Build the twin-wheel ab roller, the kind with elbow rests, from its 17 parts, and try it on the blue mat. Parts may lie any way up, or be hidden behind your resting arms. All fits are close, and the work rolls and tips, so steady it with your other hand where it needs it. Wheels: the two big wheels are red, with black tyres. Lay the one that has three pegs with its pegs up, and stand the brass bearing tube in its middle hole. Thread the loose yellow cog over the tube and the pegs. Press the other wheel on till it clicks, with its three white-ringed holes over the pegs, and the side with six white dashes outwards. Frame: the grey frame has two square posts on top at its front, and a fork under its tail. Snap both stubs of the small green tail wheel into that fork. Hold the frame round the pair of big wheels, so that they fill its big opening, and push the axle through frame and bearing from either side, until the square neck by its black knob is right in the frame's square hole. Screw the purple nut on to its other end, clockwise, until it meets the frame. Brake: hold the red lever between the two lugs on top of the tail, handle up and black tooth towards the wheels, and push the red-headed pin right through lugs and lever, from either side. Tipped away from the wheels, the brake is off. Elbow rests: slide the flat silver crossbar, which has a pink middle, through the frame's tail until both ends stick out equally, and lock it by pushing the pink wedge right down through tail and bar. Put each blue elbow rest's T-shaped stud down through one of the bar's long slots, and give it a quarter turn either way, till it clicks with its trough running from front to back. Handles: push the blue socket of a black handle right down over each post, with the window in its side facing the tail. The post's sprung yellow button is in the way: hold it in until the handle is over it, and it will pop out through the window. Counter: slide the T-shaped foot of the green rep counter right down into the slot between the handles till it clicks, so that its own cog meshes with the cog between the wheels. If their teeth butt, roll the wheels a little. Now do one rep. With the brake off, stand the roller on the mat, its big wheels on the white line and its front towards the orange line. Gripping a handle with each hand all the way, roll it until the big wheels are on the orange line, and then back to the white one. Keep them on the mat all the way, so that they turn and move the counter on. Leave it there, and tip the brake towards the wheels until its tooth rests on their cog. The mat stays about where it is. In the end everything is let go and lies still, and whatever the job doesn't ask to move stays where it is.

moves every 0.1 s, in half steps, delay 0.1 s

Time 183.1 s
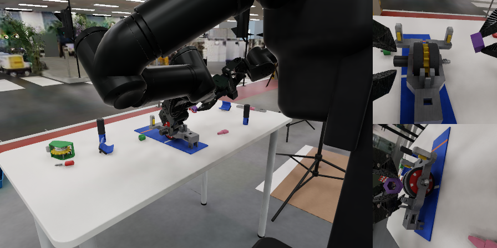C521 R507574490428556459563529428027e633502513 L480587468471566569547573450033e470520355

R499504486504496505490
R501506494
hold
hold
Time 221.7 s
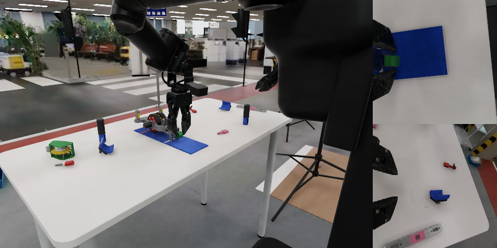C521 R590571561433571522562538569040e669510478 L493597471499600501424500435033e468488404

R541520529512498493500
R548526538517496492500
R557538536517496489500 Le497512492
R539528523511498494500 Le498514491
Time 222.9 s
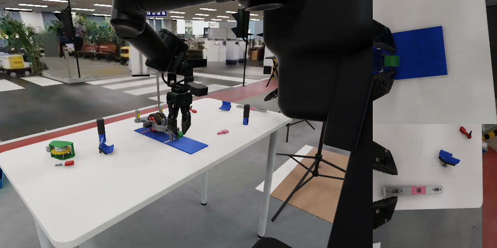C521 R606589579441571538560507580040e668511479 L493597472499600501424500435033e468490403

R496522511505500496500
R497518510503500498500 Le498512494
R496514508503500498500 Le499512493
R498514507503500498500
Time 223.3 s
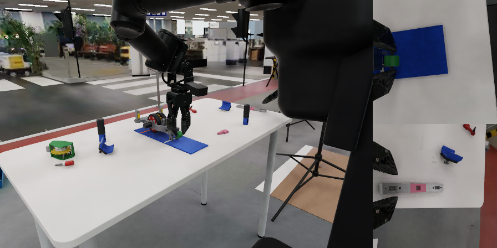C521 R605593581442571540559503580040e666512480 L493597471499600500424499435033e468491403

R498514507503498498500
R499514508503500498500
R498510504
R500504500
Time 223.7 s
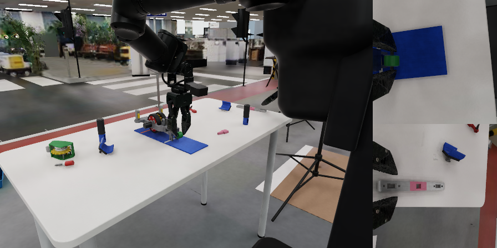C521 R604595583443571542559500581040e665513481 L493597471499600500424500435033e468491402

hold
hold
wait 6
L500508500
L500514500
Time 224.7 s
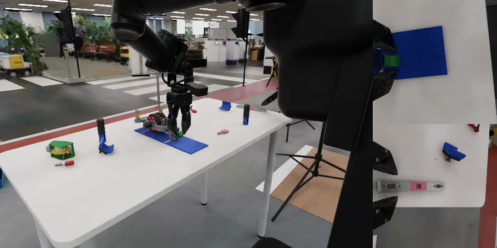C521 R604596583443571542559500581040e665514481 L493597472499600501424500435033e468492402

L503516500
L503516500
L502516499
L502516499
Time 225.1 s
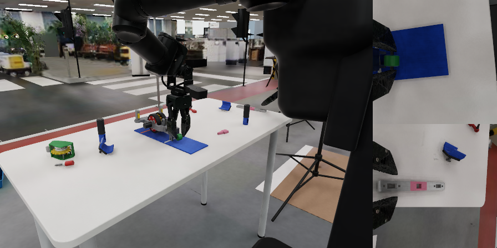C521 R604596583443571542559500581040e665514481 L492599472499600501424500435033e469493403

L504512499
L504506499e502512496
Le499510496
hold
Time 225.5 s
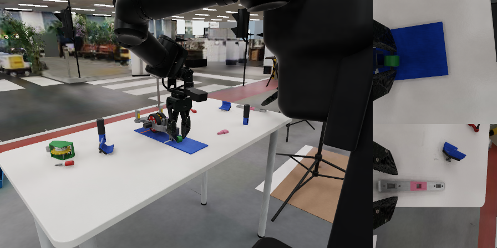C521 R604596583443571542559500581040e665514481 L493601472499600500424499435033e469495403

hold
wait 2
L500500500500500500521
L500500500500500500521
L500500500500500500518
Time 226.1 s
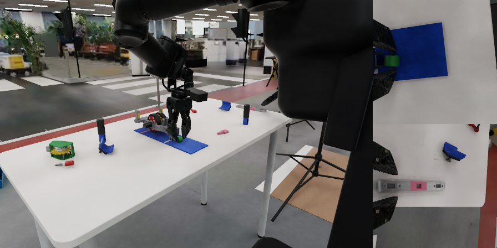C521 R604596583443571542559500581040e665514481 L493601472499600500424500435039e469495403

L500500500500500500508
hold
hold
hold
